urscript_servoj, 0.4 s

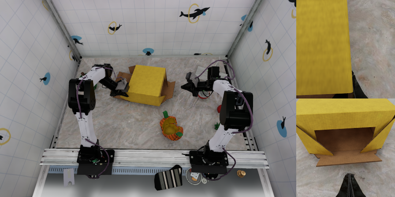R joints -2 103 64 -26 -59 -61, 385 -187 129, 28 84 -47, 95 -32 0, 0. L joints -6 123 91 -68 44 104, 358 158 80, -18 -67 -72, -97 26 0, 2. Camera -165 -14 946, 50 4 -87, 2 -100 -3
servoj([-0.0370, 1.8005, 1.1167, -0.4502, -1.0244, -1.0684]) # right
rq_move(255) # right
servoj([-0.0999, 2.1473, 1.5873, -1.1913, 0.7631, 1.8149]) # left
rq_move(248) # left

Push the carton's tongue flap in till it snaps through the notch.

servoj([-0.0378, 1.8031, 1.0943, -0.4241, -1.0236, -1.0558]) # right
rq_move(255) # left
